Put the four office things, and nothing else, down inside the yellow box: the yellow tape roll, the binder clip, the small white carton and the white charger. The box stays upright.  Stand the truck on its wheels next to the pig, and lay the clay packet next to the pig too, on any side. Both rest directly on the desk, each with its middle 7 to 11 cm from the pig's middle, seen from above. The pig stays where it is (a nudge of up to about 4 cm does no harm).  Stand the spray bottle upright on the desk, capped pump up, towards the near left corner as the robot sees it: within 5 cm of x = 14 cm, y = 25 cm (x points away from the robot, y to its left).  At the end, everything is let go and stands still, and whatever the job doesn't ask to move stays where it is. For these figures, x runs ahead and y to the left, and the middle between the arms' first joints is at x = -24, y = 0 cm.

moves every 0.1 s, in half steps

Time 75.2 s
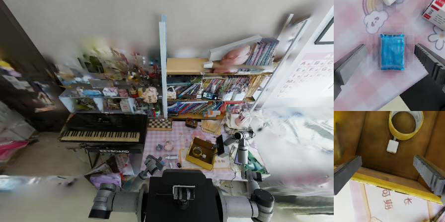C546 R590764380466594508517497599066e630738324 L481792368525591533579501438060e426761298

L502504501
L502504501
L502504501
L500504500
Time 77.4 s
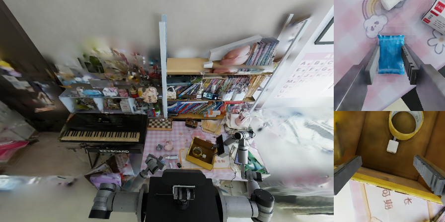C546 R590764380466594508517497599066e630738324 L482792370525591533578501438025e427761300

L542436540500508500490
L554430551500508500490
L558428558500508500490
L563428562501508498490
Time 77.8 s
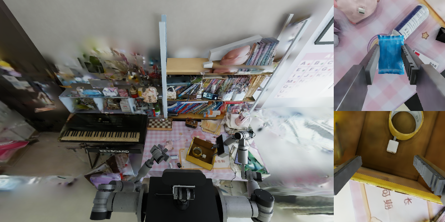C546 R590764380466594508517497599066e630738324 L492778380527591530575500433025e439752316

L565430563501508498490
L565430563501508498490
L565432563501508498490
L560438556501508498490
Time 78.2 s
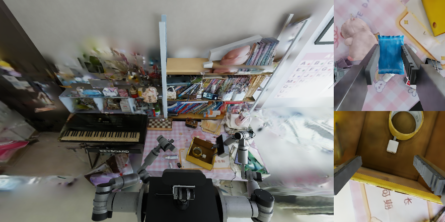C546 R590764380466594508517497599066e630738324 L508763395529591528570500428025e450736331

L554444551500508500490
L528468528
L508490506
hold
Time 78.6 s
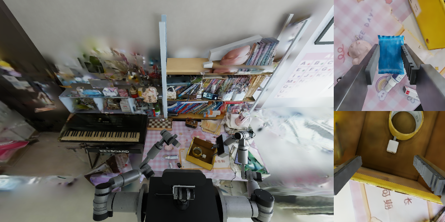C546 R590764380466594508517497599066e630738324 L514756400531591528568500426025e454728337

hold
hold
L503514505e500504497
L516550518e498512490
L527592527e496520486
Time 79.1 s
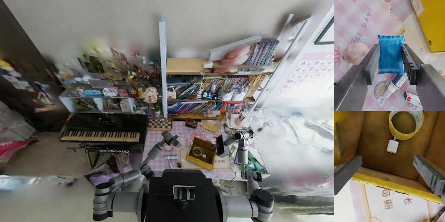C546 R590764380466594508517497599066e630738324 L516764402531591528567500426025e454729336

L527622527500498500490e494526482
L522632521e494526479
L514616511e495522483
L507574504e497514487
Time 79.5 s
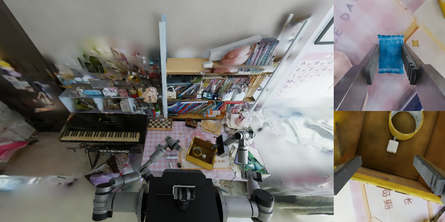C546 R590764380466594508517497599066e630738324 L520790406530591527568499427025e453733332

L503528500e499506494
L500504500
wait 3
L500502500
L500504500
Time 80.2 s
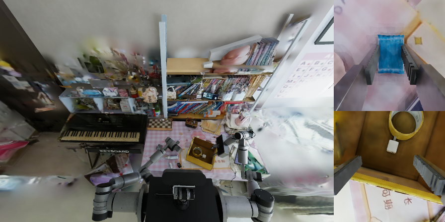C546 R590764380466594508517497599066e630738324 L520792406530591527568499427025e453734332

L500506500
L500506500
L500504500
L500504500e488500508
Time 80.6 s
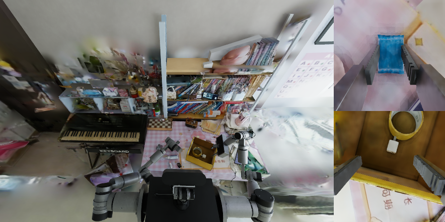C546 R590764380466594508517497599066e630738324 L520793406530591528568500427025e453734332

L502504501e485500509
L499506502
L500504500
L500504500
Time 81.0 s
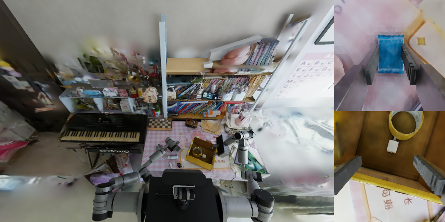C546 R590764380466594508517497599066e630738324 L520793406530591528568500427025e452734333

L500506500
hold
hold
hold
hold
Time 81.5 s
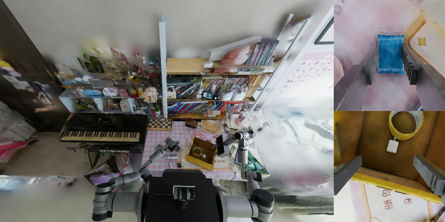C546 R590764380466594508517497599066e630738324 L520794406530591528568500427025e451734333

L500500500500502500537
L500498500500502500537
L500498500500500500526
L500500500500500500513
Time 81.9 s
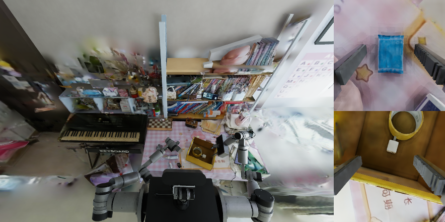C546 R590764380466594508517497599066e630738324 L520794406530591528568500426060e451734333

L495484496
L489470491
L480448484501516498500
L474426479504532495500
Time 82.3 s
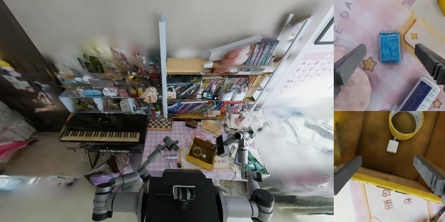C546 R590764380466594508517497599066e630738324 L517785403534590526561500421060e448735334

L453422482502534494500e443504526
L435424488501534496500e434496534
L425428493501536496500
L420432497502536494500
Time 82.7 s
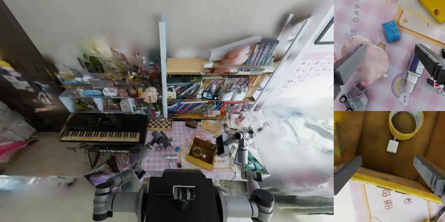C546 R590764380466594508517497599066e630738324 L504769401543589516537499407060e435734340

L419434501502534494500
L418438503502534494500
L423444502502536494500
L429448501503536497500
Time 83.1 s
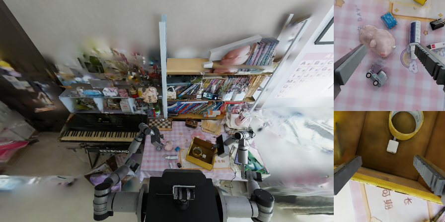C546 R590764380466594508517497599066e630738324 L487756401550587505509500400061e423729346

L462470502501518498500
L493492502
hold
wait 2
R472500506499496504500e485500509
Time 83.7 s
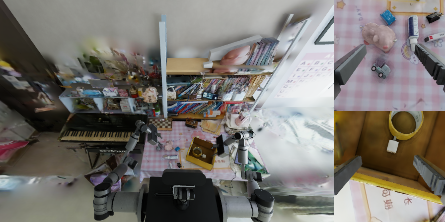C546 R590764380466594508517497599066e630738324 L483753402550586503505501400061e419726349

R401502514497488513500e447500524
R324502516495480519500e406500537
R286498506496476520500e383494536
R302492493496478517500e390492527
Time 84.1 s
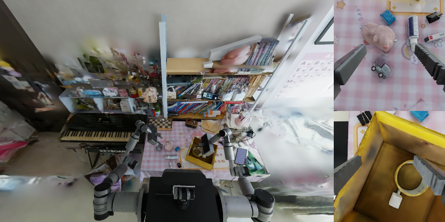C546 R552764382453588499502503600066e612737331 L483753402550586503505501400061e419726349

R370492489497486510500e428490516
R448496494499494504500e472496506
R490498500
hold
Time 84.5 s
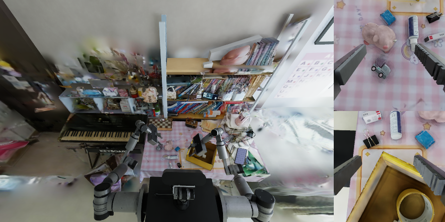C546 R540764381450587496498504600066e603736333 L483753402550586503505501400061e419726349

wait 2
R486510491501492496500e489500501
R454536468504474483500e461496504
R425558446510454469500e429490504
R422562441513444465500e415486503
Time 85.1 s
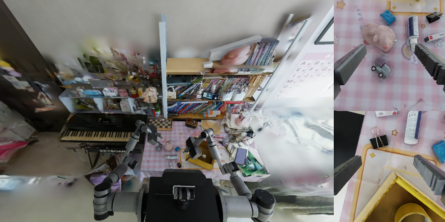C546 R530773373467594490474501597066e594735333 L483753402550586503505501400061e419726349

R436550448514450467500e423484499
R463530467511468478500e450488498
R485510487505486491500e480494499
hold
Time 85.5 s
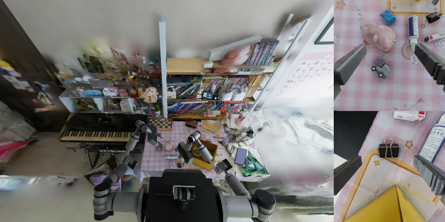C546 R523779367482598490455500589066e584733333 L483753402550586503505501400061e419726349

hold
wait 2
R497512497
R494522498
R494526498
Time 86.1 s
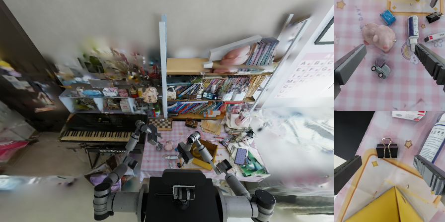C546 R522781367482598491455500589066e584734332 L483753402550586503505501400061e419726349

R494526498500498500500
R494516498
R497514497e487510487
R497518497e487512484
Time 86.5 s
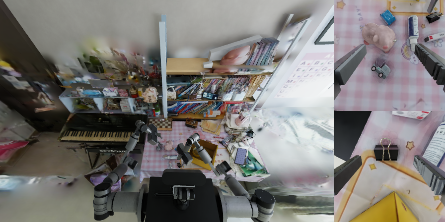C546 R521785367482598491454500589066e583736330 L483753402550586503505501400061e419726349

R495518496
R496516499
R497516497
R497514497
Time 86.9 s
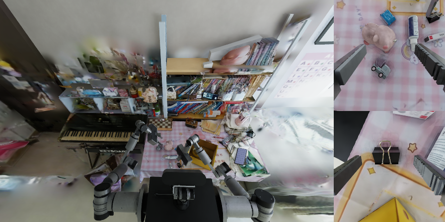C546 R520789366482598491454500589066e582737329 L483753402550586503505501400061e419726349

R497512497
R498510499
R498510499
R498510499e490506490
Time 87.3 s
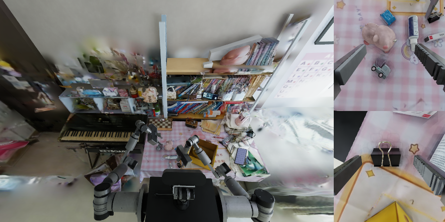C546 R520791366482598491454500589066e582738328 L483753402550586503505501400061e419726349

R498508499e489506488
R497506497
R498506499
R500508500
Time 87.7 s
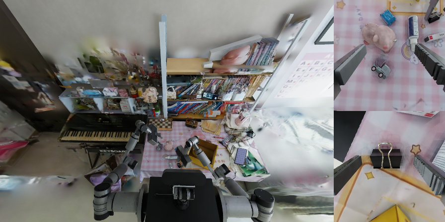C546 R520793366482598491454500589066e581739326 L483753402550586503505501400061e419726349

R498508499
R498506499
R500506500
R500506500
